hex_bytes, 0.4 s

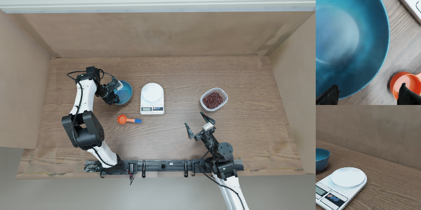R 168 686 181, -54 -2 84, 84 -12 53, 91. L -261 782 337, 29 95 8, 69 -15 -71, 50. Camera 912, -1 94 35, 100 1 0

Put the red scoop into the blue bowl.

800800800800800800000837C2A8F977F5A9E4672D
